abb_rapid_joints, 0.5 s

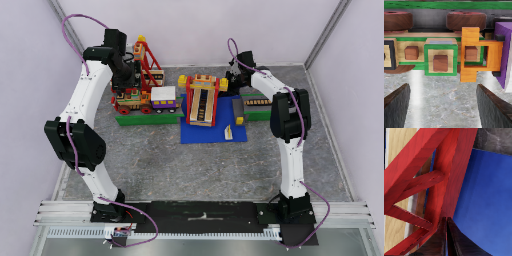R joints 13 136 111 -31 -26 24, 517 -95 55, 38 54 -75, 7 -82 -57, 0. L joints -6 107 110 -64 -3 -8, 426 263 215, 49 1 -87, 3 -100 1, 55. Camera -110 4 850, 49 3 -87, 1 -100 -3
T_ROB_R: MoveAbsJ [12.5,136.2,110.6,-31.2,-26.0,24.3], vmax, fine, tool0;
T_ROB_R: g_MoveTo 0.0;
T_ROB_L: MoveAbsJ [-6.2,106.8,110.3,-63.8,-3.5,-7.5], vmax, fine, tool0;
T_ROB_L: g_MoveTo 55.0;

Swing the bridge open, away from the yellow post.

T_ROB_R: MoveAbsJ [12.5,139.4,115.4,-35.5,-30.8,19.9], vmax, fine, tool0;
T_ROB_L: g_MoveTo 55.7;
